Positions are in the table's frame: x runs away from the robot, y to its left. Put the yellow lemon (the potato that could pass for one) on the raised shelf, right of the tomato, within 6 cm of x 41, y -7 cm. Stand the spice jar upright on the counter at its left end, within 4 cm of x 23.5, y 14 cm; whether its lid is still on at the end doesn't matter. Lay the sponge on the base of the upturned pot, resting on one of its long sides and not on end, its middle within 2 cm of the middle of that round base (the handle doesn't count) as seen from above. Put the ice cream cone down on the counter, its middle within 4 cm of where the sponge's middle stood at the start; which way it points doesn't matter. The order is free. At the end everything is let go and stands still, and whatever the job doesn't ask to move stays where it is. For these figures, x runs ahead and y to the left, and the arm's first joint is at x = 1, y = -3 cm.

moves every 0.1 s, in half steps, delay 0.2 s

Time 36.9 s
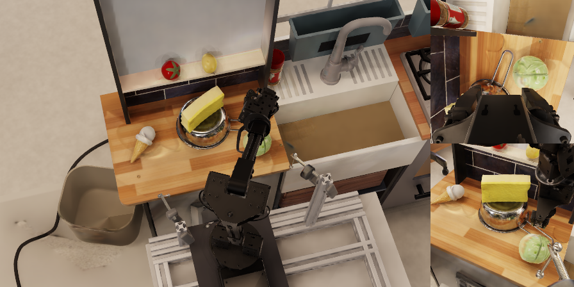C565 R530813413493594533470466589048

R552502553499520512500
R549502554499520512500
R539504561500518510500
R528506565498514509500
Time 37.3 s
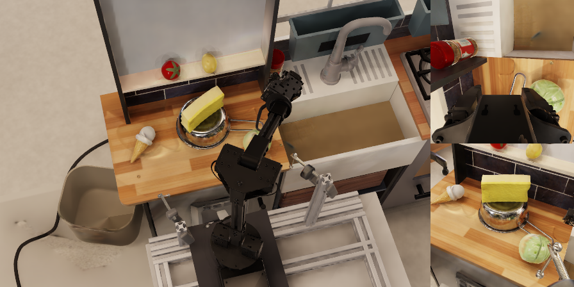C565 R540813423490593534484465592048

R520510559498510509500
R508512552499506504500
R500510543
R496510535
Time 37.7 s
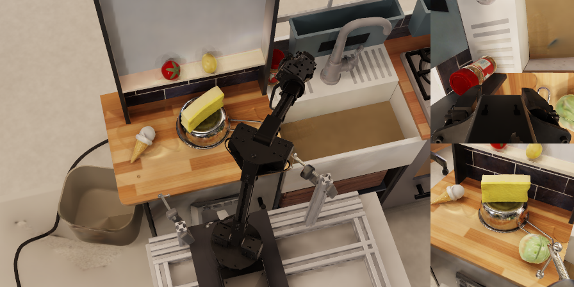C565 R546814435488593535495464593048

R492508529
R497508520497500498500
R496506515
R496504515
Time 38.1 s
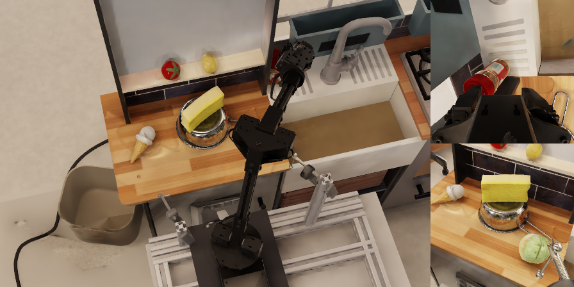C565 R546816442488593536497464593048

R496504515
R497506513
R496506512
R497504510
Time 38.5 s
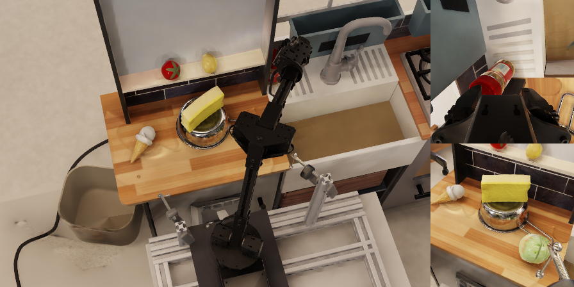C565 R545817446488593535496464593048

R499502504
hold
hold
hold
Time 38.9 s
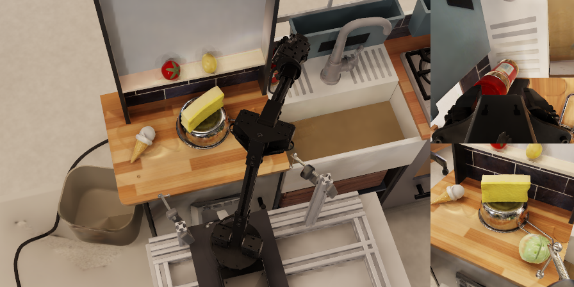C565 R545817447488593535496464593048

R501500506498504499500
R496500512497506500500
R496500512
R497502510500504500500
R499502512497506500500
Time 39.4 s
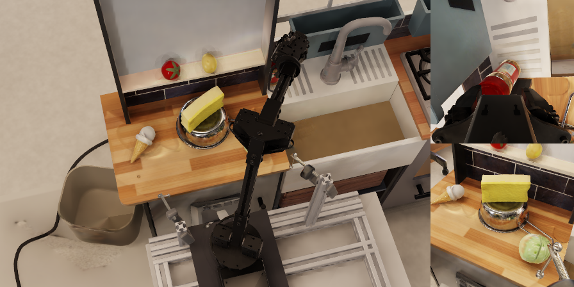C565 R544817449489593535499465594048

R499500512
R497504513500504500500
R497506513
R497504510498502499500
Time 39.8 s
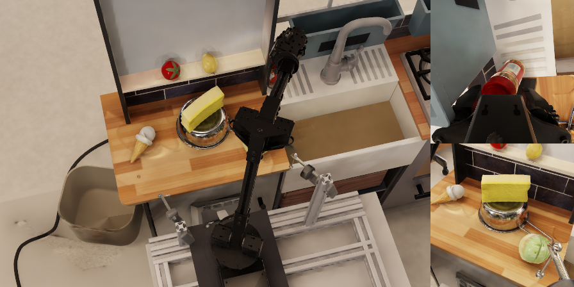C565 R544817451490593534502466594048

R500506510
R498510509497502500500
R501506506
R503508502497502500500
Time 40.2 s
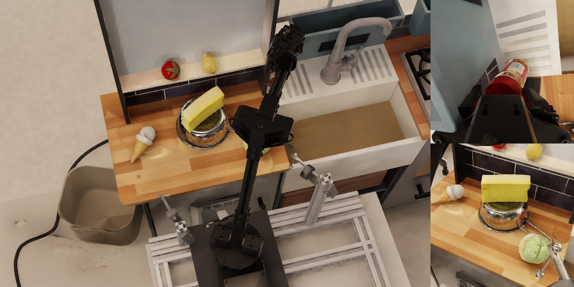C565 R543818453490594533503467594048

R504512501496504502500
R504516501494506501500
R504516501494504501500
R504510501
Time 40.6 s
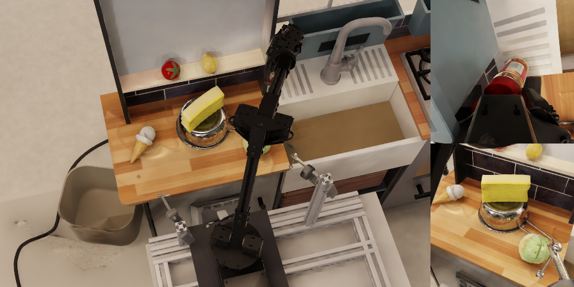C565 R543820453490595531505469595048

R504506501
R504504501
R504506501
R504506501
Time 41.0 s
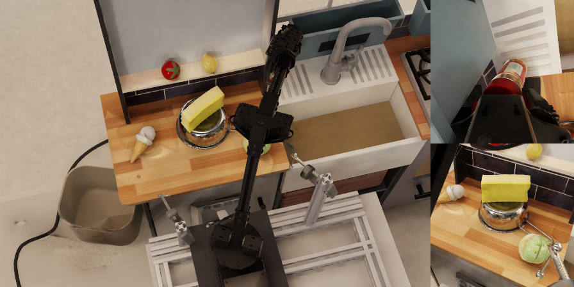C565 R542821453490595529506471596048

R506506499
R503504500
R501504498
hold
R504500495
R506500489501500498500
R508498486
R508494486502500497500
R508494483
R508492483
R507490485
R507490485500500497500
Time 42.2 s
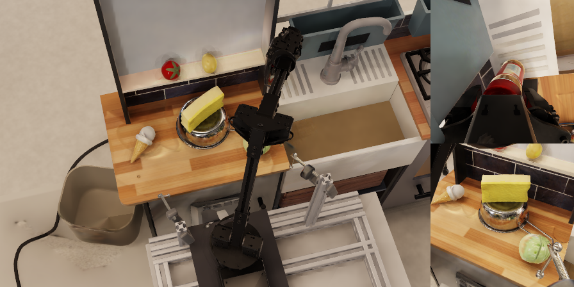C565 R543821452491595530506470595048

R506492482
R504488488
R504488488501498498500
R505490484501498496500
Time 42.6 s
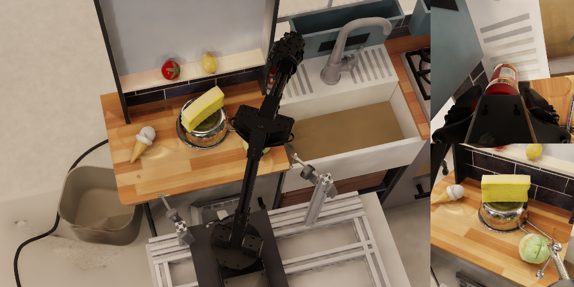C565 R544823449491596528506473596048

R504488488
R502492494
R504498495501498498500
R502498494
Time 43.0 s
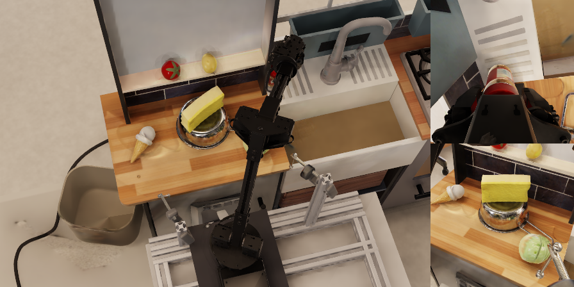C565 R544823447492596527505474596048

R503500500
R501500506
R501496506
R500498503
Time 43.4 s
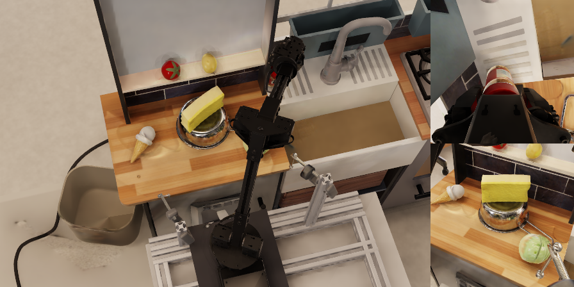C565 R545824447492596527504474596048

R500496500
R500494500
R500494500
R499492502
